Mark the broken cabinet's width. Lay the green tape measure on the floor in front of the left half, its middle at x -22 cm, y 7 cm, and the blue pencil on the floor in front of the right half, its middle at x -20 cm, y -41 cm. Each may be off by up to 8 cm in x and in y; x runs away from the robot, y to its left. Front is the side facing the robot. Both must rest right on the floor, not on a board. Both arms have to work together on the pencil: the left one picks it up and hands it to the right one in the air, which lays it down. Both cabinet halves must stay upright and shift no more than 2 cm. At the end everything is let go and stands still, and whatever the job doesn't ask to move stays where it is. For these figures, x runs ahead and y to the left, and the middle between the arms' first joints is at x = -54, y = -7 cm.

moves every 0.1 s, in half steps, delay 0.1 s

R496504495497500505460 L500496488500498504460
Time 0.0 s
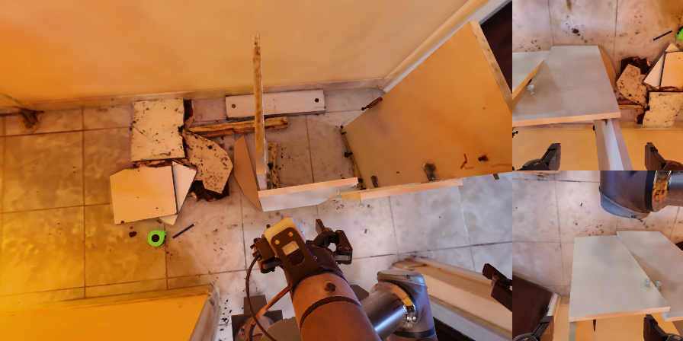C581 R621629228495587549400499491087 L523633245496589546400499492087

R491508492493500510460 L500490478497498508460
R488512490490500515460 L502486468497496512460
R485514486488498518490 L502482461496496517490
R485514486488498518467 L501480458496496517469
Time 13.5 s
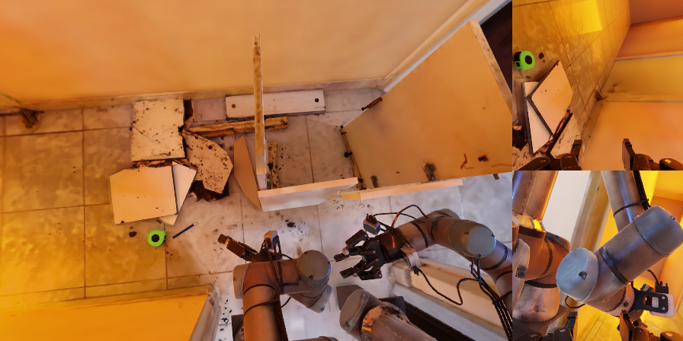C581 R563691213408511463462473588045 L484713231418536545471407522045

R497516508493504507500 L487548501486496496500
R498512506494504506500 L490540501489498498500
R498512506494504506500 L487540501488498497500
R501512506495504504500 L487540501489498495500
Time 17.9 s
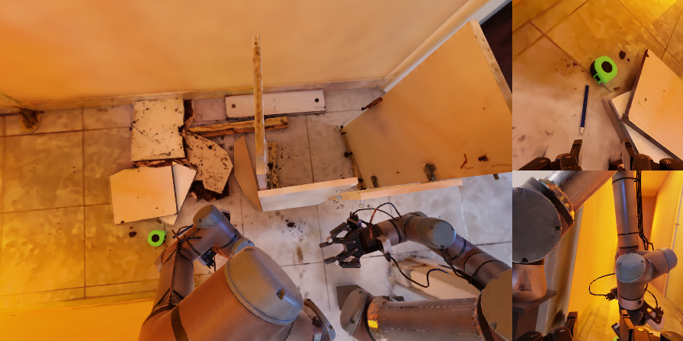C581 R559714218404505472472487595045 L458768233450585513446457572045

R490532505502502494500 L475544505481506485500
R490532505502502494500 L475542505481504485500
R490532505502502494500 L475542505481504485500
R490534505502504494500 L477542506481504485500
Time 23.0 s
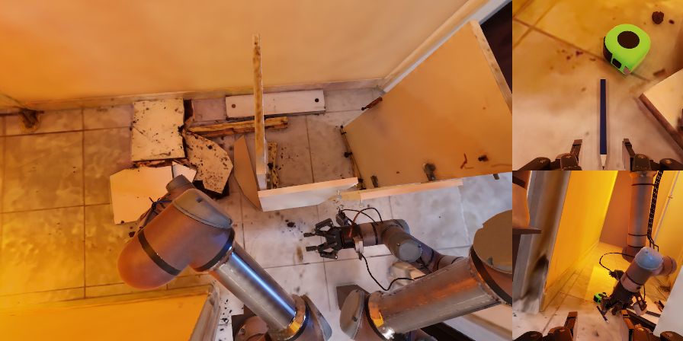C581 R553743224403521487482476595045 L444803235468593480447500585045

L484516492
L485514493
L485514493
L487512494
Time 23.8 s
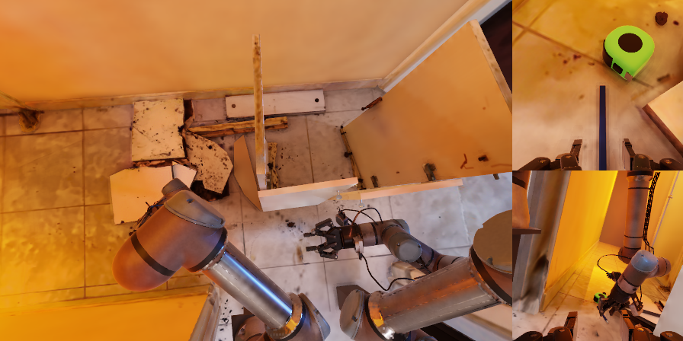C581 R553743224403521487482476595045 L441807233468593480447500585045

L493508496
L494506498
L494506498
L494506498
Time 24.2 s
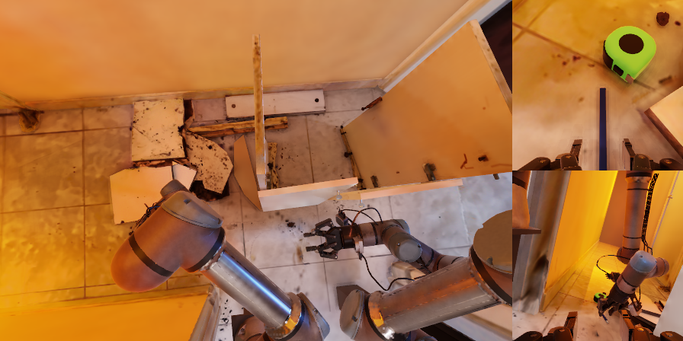C581 R553743224403521487482476595045 L440807232468593480447500585045

L495506497
L495506497
L495506497
L497504498
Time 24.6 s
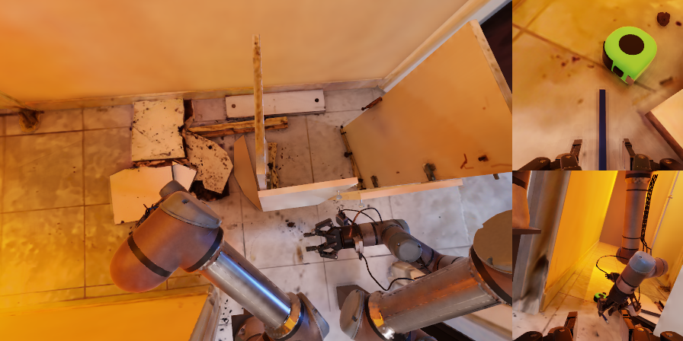C581 R553743224403521487482476595045 L439808232468593480447500585045

L498504499
L500506500
L500506500
L500508500
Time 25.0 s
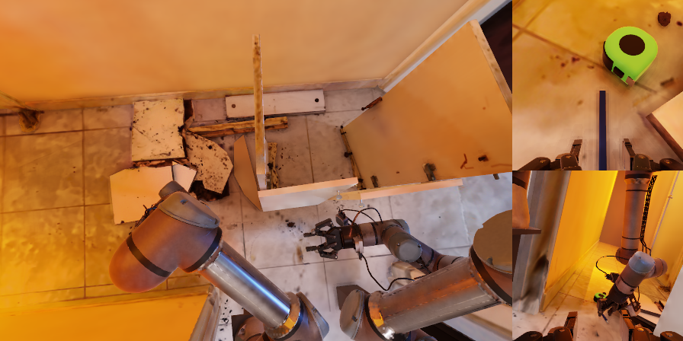C581 R553743224403521487482476595045 L439809231468593480447500585045

L500506500
L502504501
hold
hold
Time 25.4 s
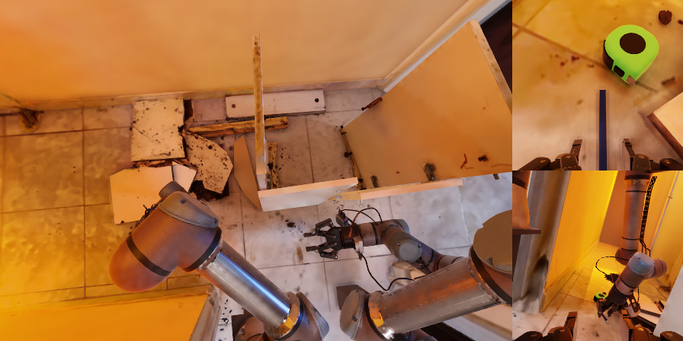C581 R553743224403521487482476595045 L439809231468593480447500585045

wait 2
L500500500498500499460
L500500500498500499460
L500500500498500499460
hold
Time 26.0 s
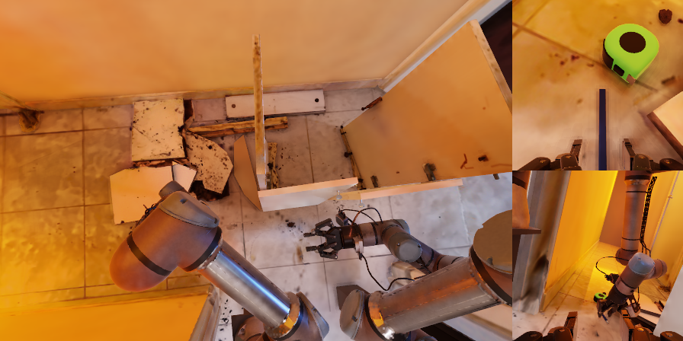C581 R553743224403521487482476595045 L439810232468593480447500585040

L500500500500500500466
L498500499500500500480
L498500499500500500492
L498500499500500500492
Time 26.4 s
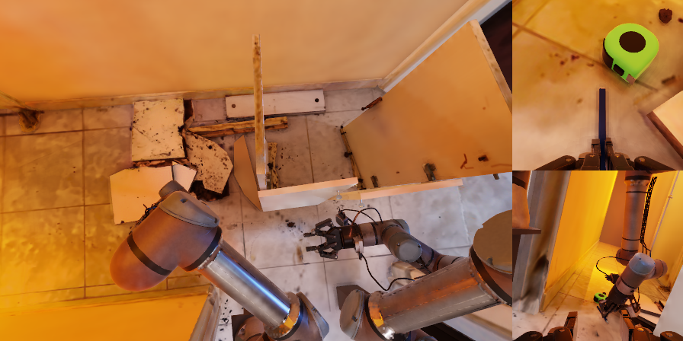C581 R553743224403521487482476595045 L439810232469593480447500585008

L500500500500500500492
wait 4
L500498500
L500496500
L502484501
L503472502
L503460502
L504454505
L504450505
L504458505
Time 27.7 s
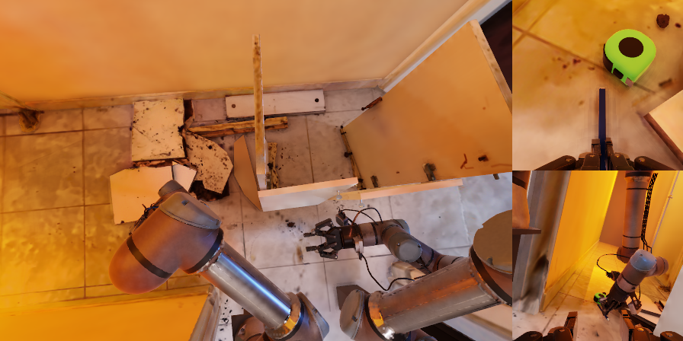C581 R553743224403521487482476595045 L439806232469593480447501585008

L502468504
L503480502
L502488501
L502492501
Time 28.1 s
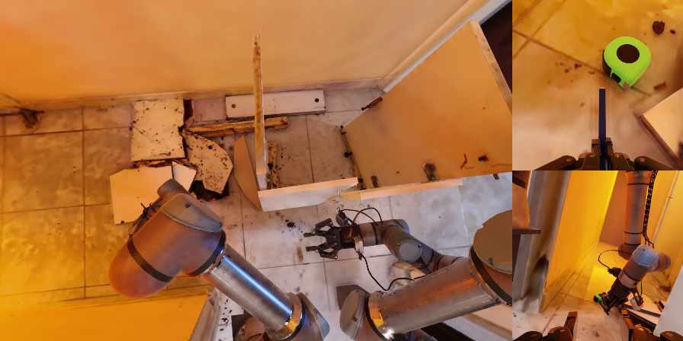C581 R553743224403521487482476595045 L440802232469593480447501585008

L501494503
L501496503
hold
hold
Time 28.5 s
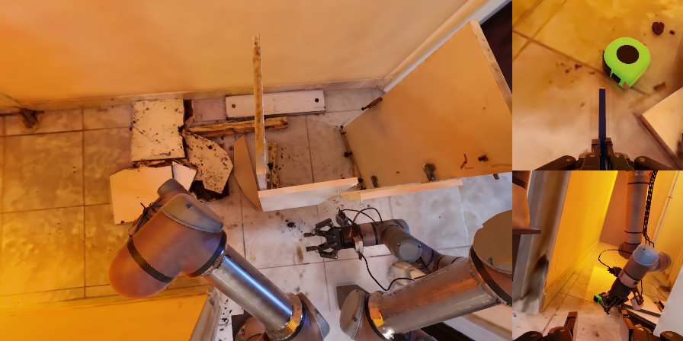C581 R553743224403521487482476595045 L440801232469593480447501585008

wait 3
R497498498498500496500 L508494498503502492492
R495498497497498493500 L520486499504504483492
R492496495494498491500 L530480498505506477492
R493496493494498491500 L531480496506506476492
R493496493494498491500 L534476496506508473492
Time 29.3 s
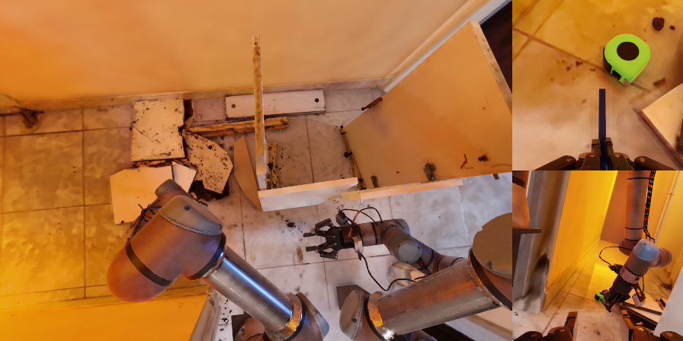C581 R552743224404523487481477596045 L442800232473594481448502585008

R493496493495498490500 L535476497507508471492
R493494493495498490500 L538472496508508469492
R493496493495498490500 L535474497506508473492
R494494494495500490500 L537474498507508471492
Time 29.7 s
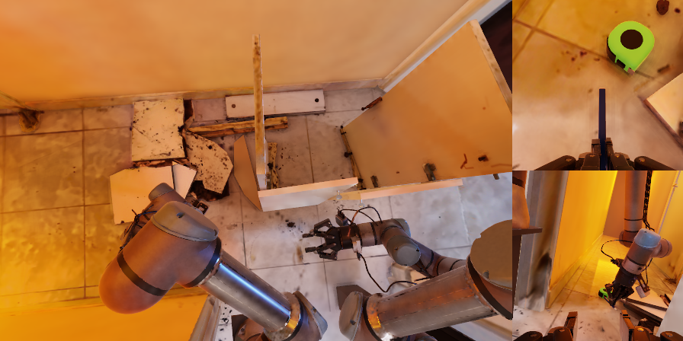C581 R551743223405527485480480596045 L446797232484597484451506587008

R494496494494500491500 L537474498507508471492
R494494494494500491500 L540472497508508469492
R494496494495500492500 L537474498507508471492
R496494495497500491500 L538474496507508471492
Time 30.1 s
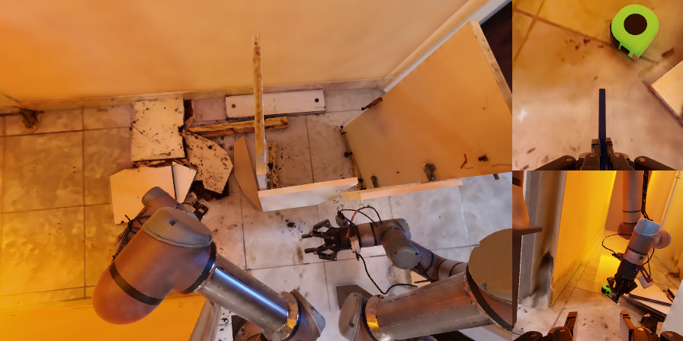C581 R551742222406530485479483596045 L450794232493599487455509589008

R496494495497500491500 L540472497507508471492
R496494495498500492500 L540472497507508471492
R496496495498500492500 L537474498507508471492
R498496496497502493500 L540472497507508471492
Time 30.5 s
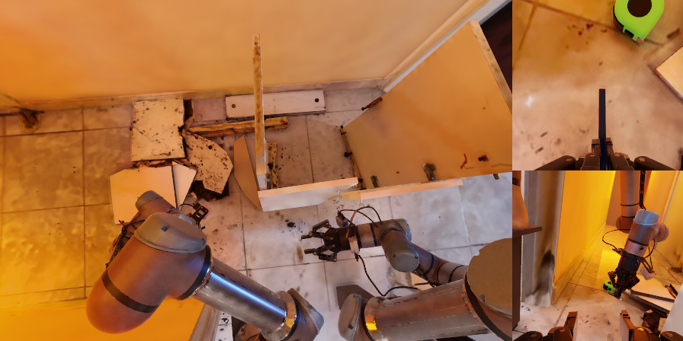C581 R550742222407534484478485596045 L455791231506599490459512591008

R498496496497502493500 L540472497507508471492
R498494496498502492500 L540470497510508470492
R498494496498502492500 L537472498509508472492
R499494497500502493500 L539472499509508472492
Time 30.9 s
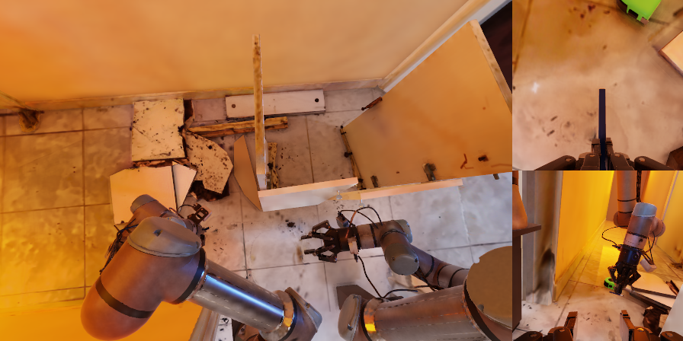C581 R550741222408536484478487597045 L460787231518598493464514592008

R500494496500502493500 L540472497509508472492
R500496496499502494500 L540470497508508469492
R501496498 L538472496507506471492
R501496498499500494500 L540472497507506471492
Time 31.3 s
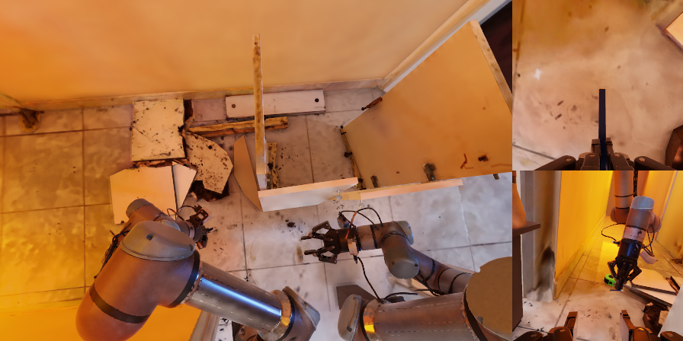C581 R550740221409539485479487597045 L464784231529596495469514594008

R501494498500500496500 L540474497507508471492
R501494498502500494500 L542472498510508470492
R501494498502502494500 L540474497509508472492
R501494498502502494500 L540474497510508470492
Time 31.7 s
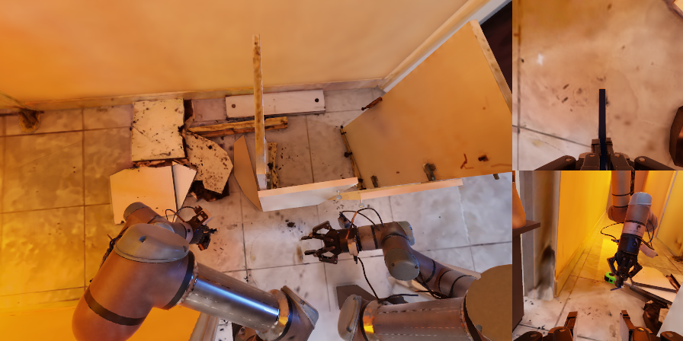C581 R550740221410541485479488597045 L469780231540592497474515595008

R503496499502502494500 L540474497510508470492
R503496499 L541472496508508469492
R503496499 L538474496509506472492
R502494501500502496500 L538472496510506470492
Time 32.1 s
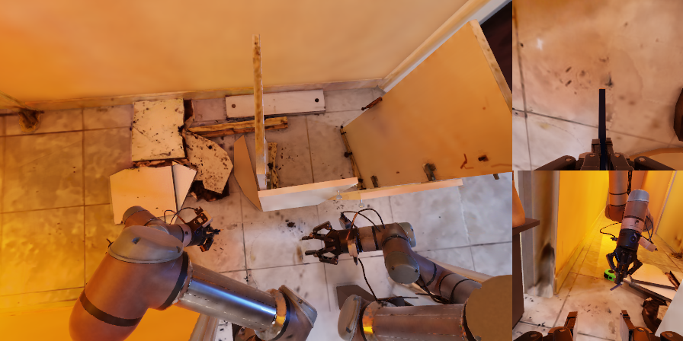C581 R551739221411543486479487597045 L474777230551586498479514597008

R502494501 L540472497510506470492
R502494501500502496500 L541472496510506470492
R503496499 L538472496509506472492
R503496499500502496500 L538472496510508470492
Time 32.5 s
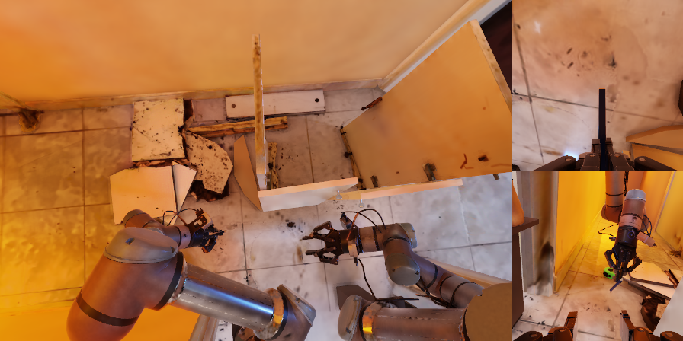C581 R551739222412545487479487597045 L478773230561580500483513598008

R504496500 L540472497510508470492
R504494500503502495500 L541472496510508470492
R503494502 L538472496510506470492
R503494502 L538472496510506470492
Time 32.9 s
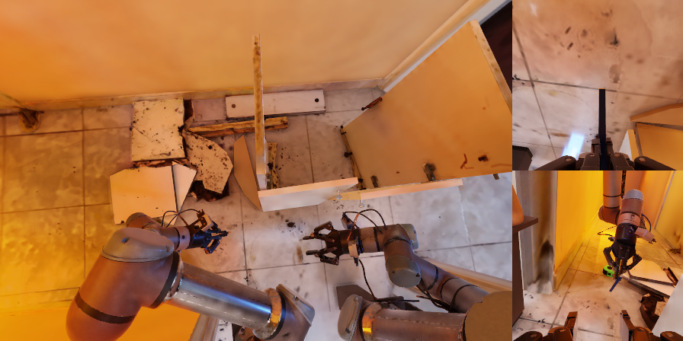C581 R552738222412546488480487597045 L483769229570572501488511599008

R503496502 L538472496510506470492
R503496502502502497500 L541470496510506470492
R504496500 L538472496509506472492
R503496499 L541472496510506470492
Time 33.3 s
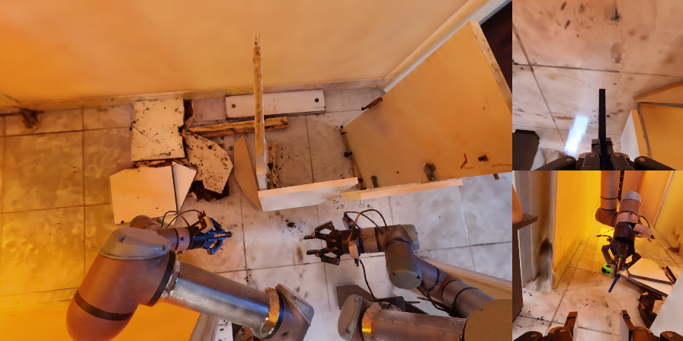C581 R552738222413548489480486597045 L488766229578563501492508599008

R504496500502502497500 L541472496510506470492
R503496502 L541470496511506469492
R503496502 L538472496510504470492
R503496502503502499500 L538470496510504470492
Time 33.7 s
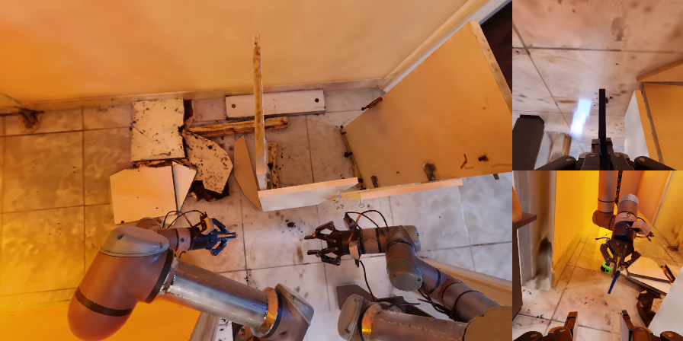C581 R552737222413549490481486597045 L492762229585553501495505600008

R503496502 L539470494510504470492
R503496502503502499500 L539470494510504470492
R503496502 L539472494511504472492
R502496501 L539472494511504472492
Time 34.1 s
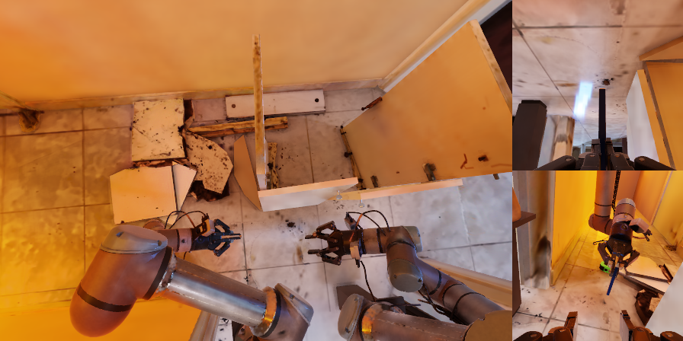C581 R553737223414549491481485597045 L497759228590543501498501600008

R502496501503502499500 L539470494511504472492
R502496501 L539470494511506469492
R502496501 L538470496510506470492
R503496502502502501500 L538470496510506470492
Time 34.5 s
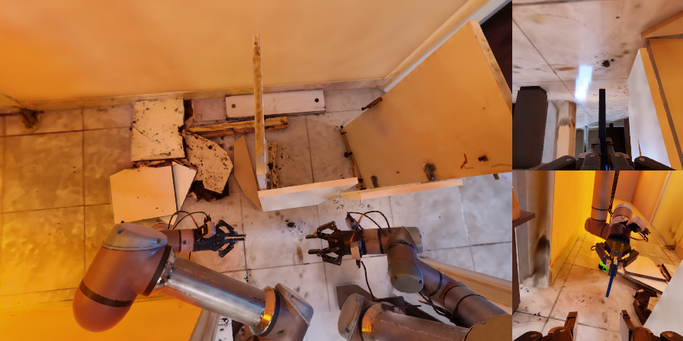C581 R553736223414550492482484597045 L501755227595532501500497600008

R503496502503502502500 L539470494510504470492
R503496502 L541470496510504470492
R502496501503502502500 L539472494511504472492
R501498503502504504500 L539472494511504472492
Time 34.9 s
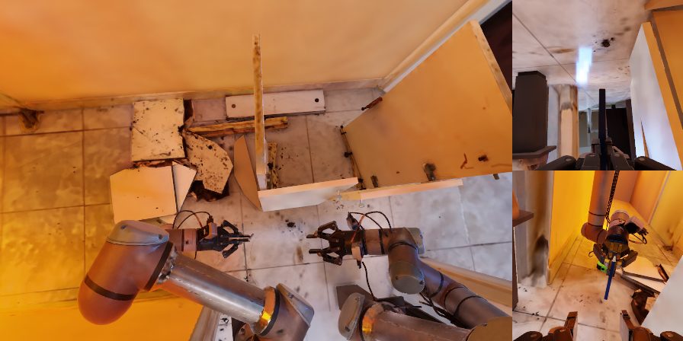C581 R554736223413550493482483597045 L506751227598520500502493600008

R501498503502504504500 L539470494511504472492
R501498503503504507500 L541470496511504472492
R501500503503504507500 L541470496510504470492
R499500502503502507500 L541470496510504470492
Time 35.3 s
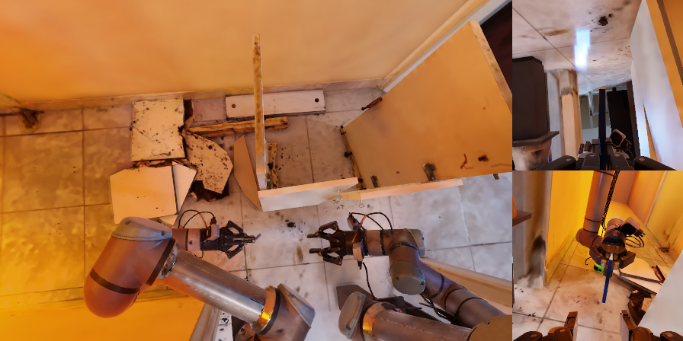C581 R554735224413549495484481597045 L510748226599510499502488599008

R499500502502502508500 L542470494510504470492
R499500502502502508500 L542470494510504470492
R499502502502504508500 L542470494511504472492
R499502502502504508500 L534478496508502477492
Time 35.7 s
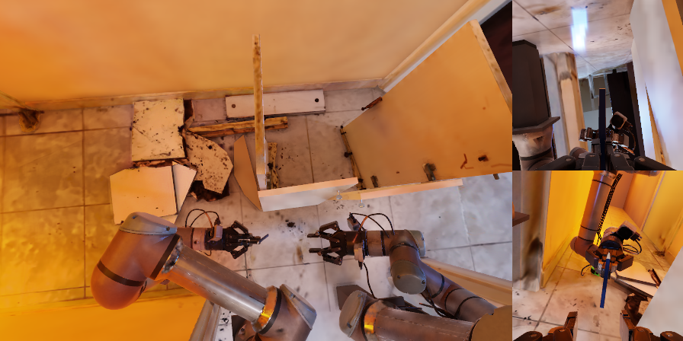C581 R554735224411545497486479597045 L515744226600497497503483599008

R497502501502504511500 L534478496507502478492
R496504500501504513500 L534478496507502478492
R494504501502504516500 L538476496507502478492
R493506500502504516500 L541474496508504477492
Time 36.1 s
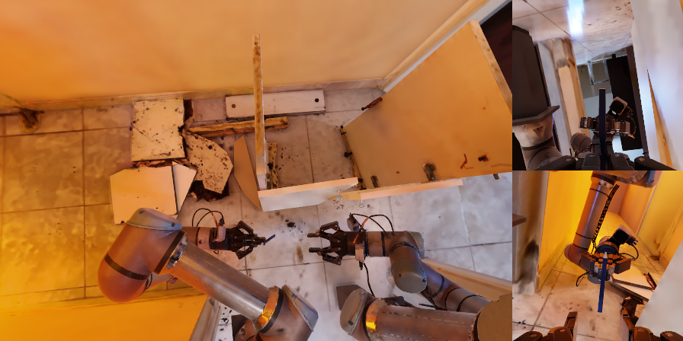C581 R554736224409541499489477597045 L519741225599488495502480598008

R493506500504504517500 L539476494508502477492
R492508502504506519500 L542476494509502479492
R489510502504508524500 L542478494508502481492
R487512501503508525500 L542478494506502483492
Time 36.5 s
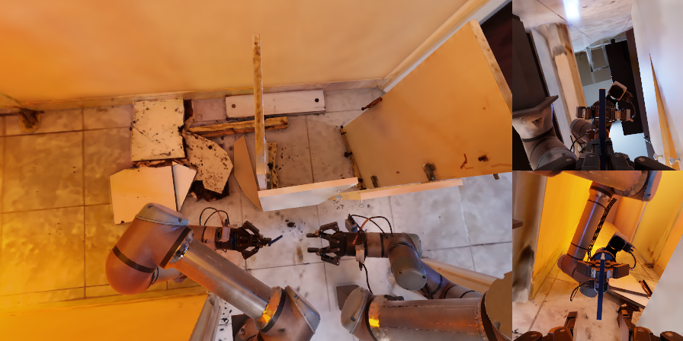C581 R553736224406535501492475597045 L524738224598479493501476597008

R486512500503510525500 L541480496505502484492
R488510500501506520500 L531486496503502488492
R483510501501504513500 L525490497503500492492
R480508501502502508500 L521492497
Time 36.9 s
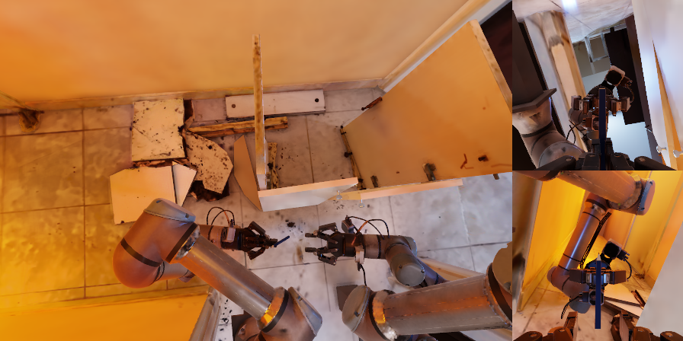C581 R551738225403525505499474596045 L528735224596473492501474596008

R476508501 L518494498
R475508503 L516496498
R476508501 L516496498
R476508501 L514496500
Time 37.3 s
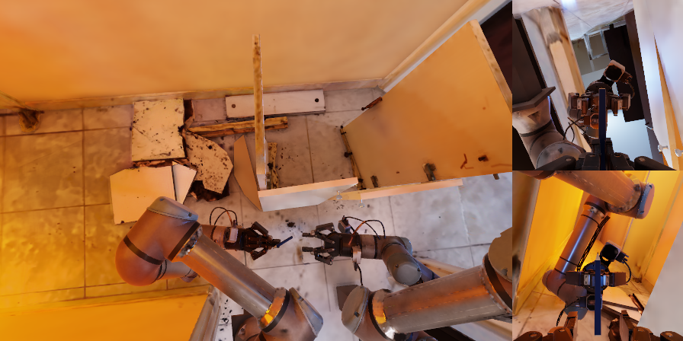C581 R549738225403522506500473596045 L531735224596472492501473596008

R478506500 L513498499
R478506500 L513498499
R481504500 L510498499
R482504498 L510498499
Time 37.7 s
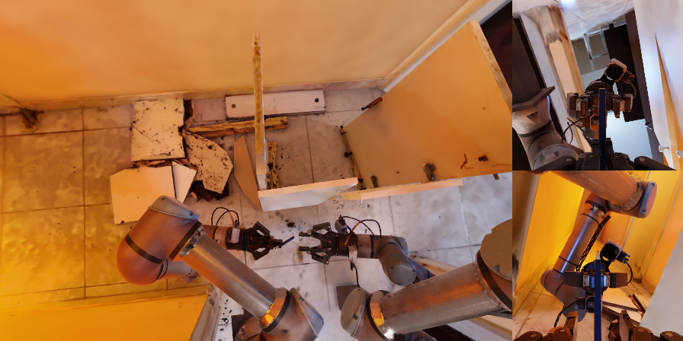C581 R546739225403522507500473596045 L532734223596472492500473596008

R484504499 L508498498
R485504497 L507498500
R487504499 L507498500
R487504499 L507498500
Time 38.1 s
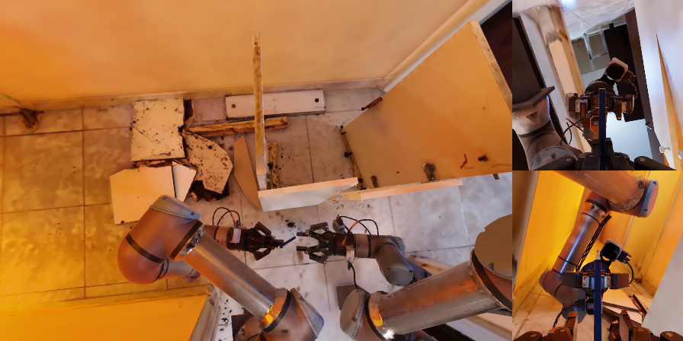C581 R544739225403522507500473596045 L533734223596472492500473596008

R489504498 L507498500
R489504498 L506500499
R489502498 L504500500
R489502498 L504500500
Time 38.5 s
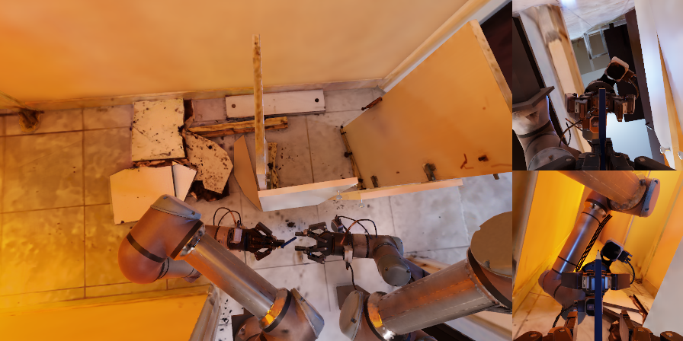C581 R543740225403522507500473596045 L534734223596472492500473596008

R489502498 L504500500
R489502498 L506498499
R491502499 L506498499
R491504499 L506498499
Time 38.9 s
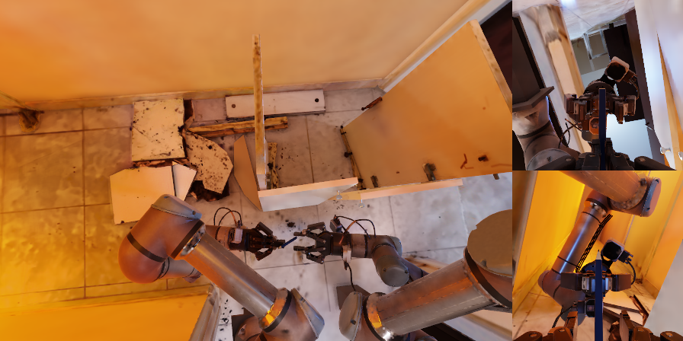C581 R542740225403522507500473596045 L534734223596472492500473596008

R491504499 L504498500
R491504499
R494502498
R494502498
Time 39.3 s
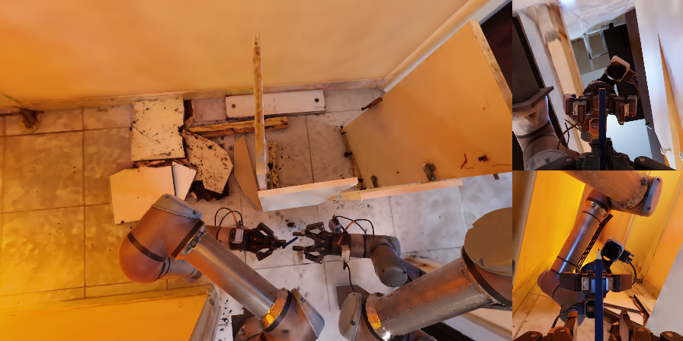C581 R541740225403522507500473596045 L535733223596472492500473596008

hold
hold
hold
hold
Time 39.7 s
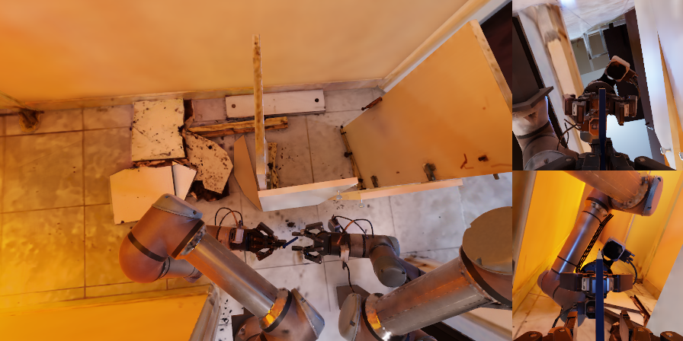C581 R541740225403522506500473596045 L535733223596472492500473596008

hold
hold
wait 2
R502500501500502500460
R502500501500502500460
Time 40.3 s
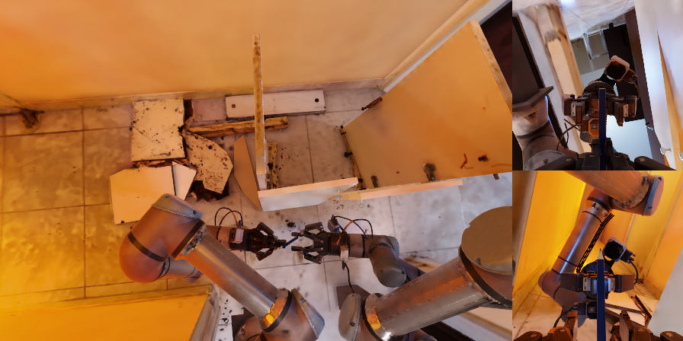C581 R541740225403522506500473596045 L535733223596472492500473596008

R502500501500502500460
hold
R500500500500500500464
R500500500500500500479
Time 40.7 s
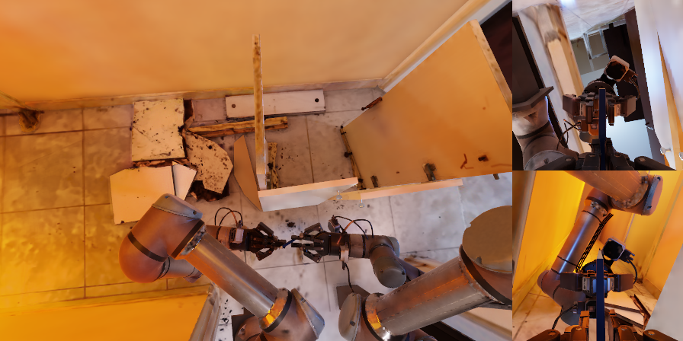C581 R541740225403522507501473596014 L535733223596472492500473596008

R499500497500498500492
R499500497500498500492
R499500497500498500492
hold
hold
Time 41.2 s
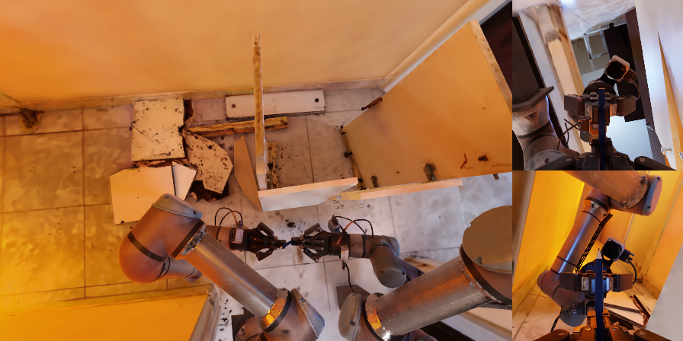C581 R541740225403522507501473596008 L535733223596472492500473596008

hold
hold
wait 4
L500500500500500500540
R500500500 L500500500500500500540
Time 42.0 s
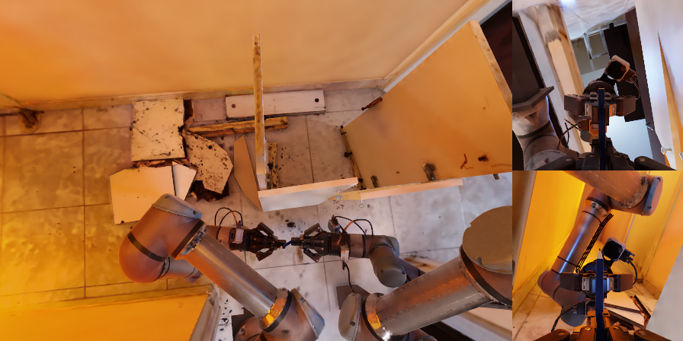C581 R541740225403522506500473596008 L535733223596472492500473596008

R503500499 L499502502500500500540
L497502501500500500540
R508498503 L496502500500500500540
R509498504500500500492 L493504500500500500540
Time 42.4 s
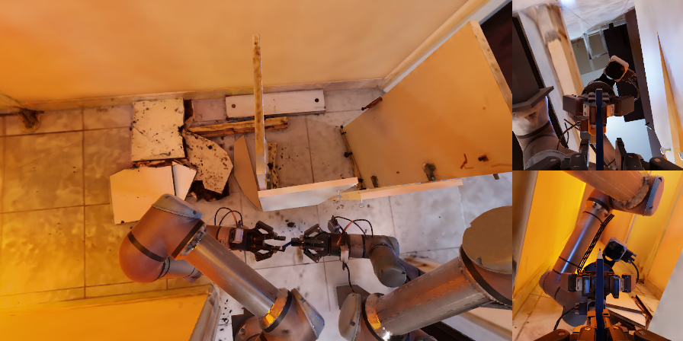C581 R541740225403522506500474596008 L535733223596472492500473596038

R519498503497498501492 L481506500500502500540
R527496503497496501492 L471510500501502503540
R534496503497494501492 L464512500501502503534
R538494501497492501492 L458514499501502503522
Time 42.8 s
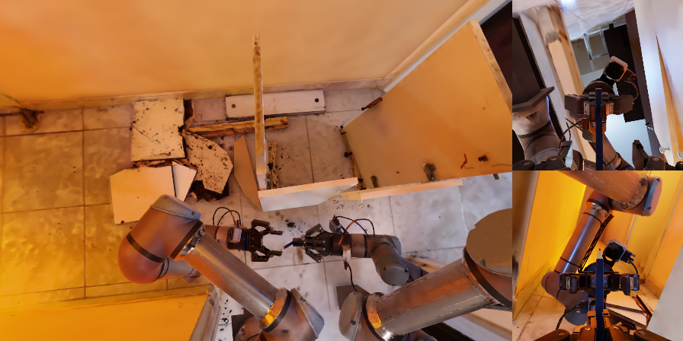C581 R543740225403522505499475597008 L533734224596472492501473596073

R538494501497492501492 L460512500503502502507
R538498501494488501492 L458514499504502505500
R535500501493486503492 L455514499506504506500
R535504501491482503492 L453514498506504509500
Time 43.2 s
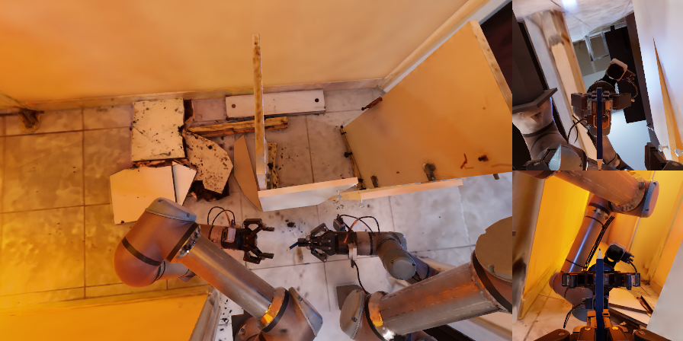C581 R547740224402522500495476597008 L528736224596473491502472596087

R535506501489480502492 L453516498508506510500
R531506501491482503492 L459514497506506509500
R532508499490482505492 L459514497508506510500
R534508498490484505492 L459514497508508510500
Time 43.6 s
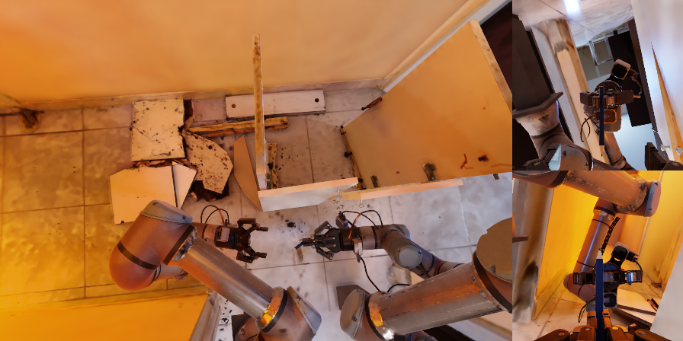C581 R551740224402520492488480597008 L522738224597477488504470595087

R538510496488484507492 L456516498510508511500
R541510496488484507492 L456516498511508512500
R543512497487486508492 L454516497511508512500
R537510498488488507492 L459514497510508511500
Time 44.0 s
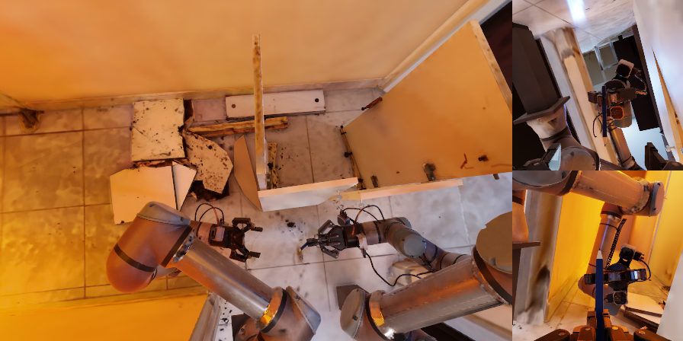C581 R555741223403517484481485597008 L517739223597482484509466594087

R538512496490490508492 L459514497510508511500
R538514496490490508492 L459516497510510514500
R541514496490492508492 L456516498510510514500
R544516495490492508492 L456518498512510515500
